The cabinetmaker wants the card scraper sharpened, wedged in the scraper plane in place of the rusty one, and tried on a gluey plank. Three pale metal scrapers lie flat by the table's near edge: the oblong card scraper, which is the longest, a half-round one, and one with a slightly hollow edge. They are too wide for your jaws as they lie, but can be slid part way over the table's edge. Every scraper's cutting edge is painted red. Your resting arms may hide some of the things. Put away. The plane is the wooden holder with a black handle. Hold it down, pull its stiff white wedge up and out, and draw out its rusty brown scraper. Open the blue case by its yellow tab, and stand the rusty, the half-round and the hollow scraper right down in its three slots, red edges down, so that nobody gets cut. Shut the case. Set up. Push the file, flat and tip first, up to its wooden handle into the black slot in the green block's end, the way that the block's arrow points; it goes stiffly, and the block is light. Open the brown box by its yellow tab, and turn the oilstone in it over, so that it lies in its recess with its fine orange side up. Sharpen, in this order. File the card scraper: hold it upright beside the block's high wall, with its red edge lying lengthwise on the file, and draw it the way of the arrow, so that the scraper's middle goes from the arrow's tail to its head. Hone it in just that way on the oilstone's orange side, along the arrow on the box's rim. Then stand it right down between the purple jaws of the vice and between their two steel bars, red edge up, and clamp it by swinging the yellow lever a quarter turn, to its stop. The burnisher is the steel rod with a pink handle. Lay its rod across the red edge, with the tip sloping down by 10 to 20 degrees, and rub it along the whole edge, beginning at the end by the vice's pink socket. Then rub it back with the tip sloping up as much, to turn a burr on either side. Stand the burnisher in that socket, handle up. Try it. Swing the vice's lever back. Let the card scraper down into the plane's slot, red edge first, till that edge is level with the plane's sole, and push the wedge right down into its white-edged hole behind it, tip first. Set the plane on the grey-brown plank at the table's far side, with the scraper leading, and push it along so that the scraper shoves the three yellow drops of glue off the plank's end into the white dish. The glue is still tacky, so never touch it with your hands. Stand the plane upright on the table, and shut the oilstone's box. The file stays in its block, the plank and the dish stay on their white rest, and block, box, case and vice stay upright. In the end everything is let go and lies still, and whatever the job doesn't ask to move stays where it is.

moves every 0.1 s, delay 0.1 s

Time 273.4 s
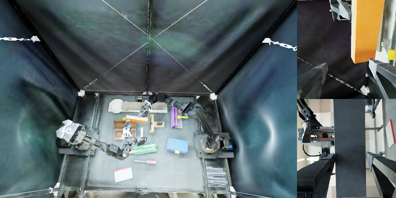C564 R482758341437494423500600492046 L468747330511528595498596472062

R500494498499499503490 L509507495509501498500
R500494499 L508507496508501498500
R500494498 L505505497507501498500
R500494498 L504502497505501498500
R500494499499500503490 L503501497505501498500
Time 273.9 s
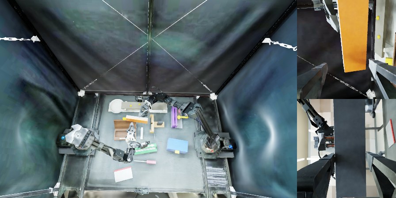C564 R482758341437494422500600492046 L472754328512517598495599484062

R499494498 L502500498504500498500
R500494499499500503490 L502499498504500497500
R500494499 L502498498503501497500
R500494498 L502497498503501497500
R500494498 L501495498503500497500
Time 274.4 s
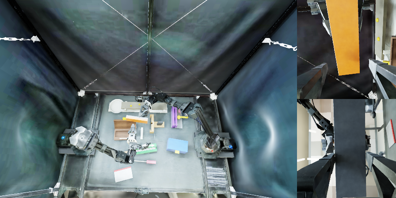C564 R482758341437494423500600492046 L474757327513512598494599489062

R499494498 L500493499502500497500
R500495498 L499491499501500496500
R500495499 L499490499500500496500
R500495498 L498490499500500496500
R500495498 L499490499500500496500
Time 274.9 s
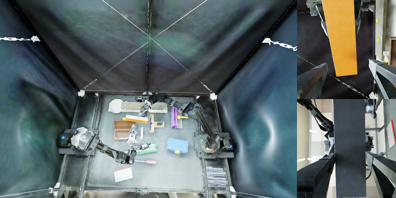C564 R482758341437493423499600491046 L474758327513511599493599490062

R500496499 L499490499500500496500
R500495498 L498490499500500496500
R500496498 L498490499500500496500
R500495498 L498490499500500496500
R501495498 L499490500501500496500
R500496498 L498490500500500496500
R500496499 L498491500
R500495498 L498491500
R500495498 L499491500
R500495498 L498491500
R500495499 L498493500
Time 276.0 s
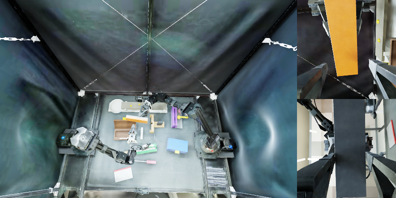C564 R482758341437493423499600491046 L474758327514510599494599490062

R500495498 L498493500
R500496498 L498493500
R500496499 L498493500
R500496499 L498493500
R500496498 L498494500
R500497499 L499494500
R500496499 L499495501
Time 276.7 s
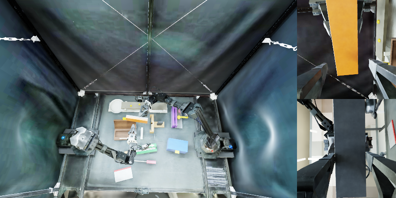C564 R482758341437492423499600491046 L474757327514510598495599490062

R500496499 L499496501
R500496499 L499496501
R500496499 L500498510
R500497498 L500500517500500497500
R500497499 L500500517
R500497499 L500499518
R500497499 L500498517
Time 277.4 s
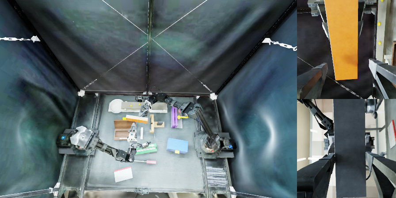C564 R482758341437492423498600491046 L475758330515510598497599490062

R500497499 L500498516
R500497499 L499497513
R500497498 L499498510
R500497499 L500497510
R500497499 L500498511
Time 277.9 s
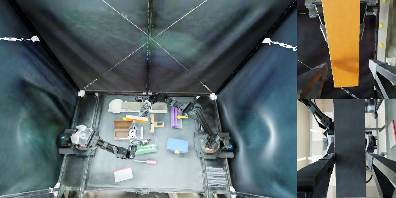C564 R482757341437492423498600491046 L475758334515510598497599490062

R500497499 L499498513
R500497499 L499498512
R500497499 L499497509
R500497499 L498496506
R500497499 L498496504
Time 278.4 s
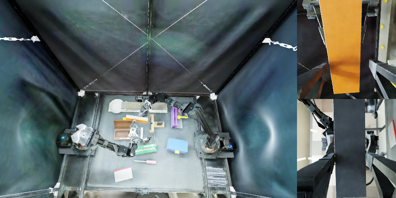C564 R482757341437492423498600491046 L476759337515510598497599490062

R500497499 L498497503
R500498499 L498497503
L498497503
L498497503
L498497503
L499497503
L499498503
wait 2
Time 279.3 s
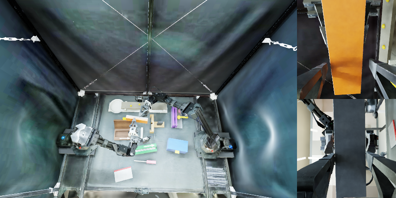C564 R482757341437492423498600491046 L476758338514510598498600490062

hold
hold
L500500500500500500460
L500500500500500500460
L500500500500500500460
L500501500500500500460
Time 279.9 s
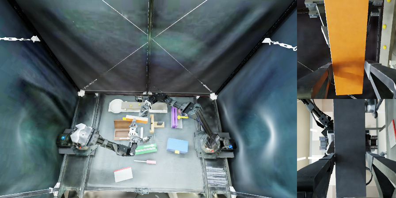C564 R482757341437492423498600491046 L476757338515509598498600491046

L500501500500500500460
L499501500499500500460
hold
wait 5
R500499500501499500517
R500499500501500500517
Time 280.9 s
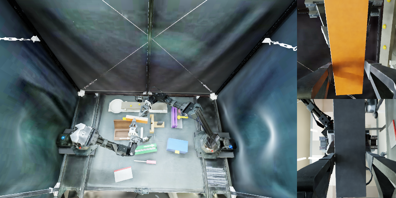C564 R482757341437492423498600491046 L476757338515510598498600490046

R500499500501500500515
R499502500
R499503500
R499504500
R499504500
R499504500
R499504500
R505506515 L499499496
R511507528 L497499492
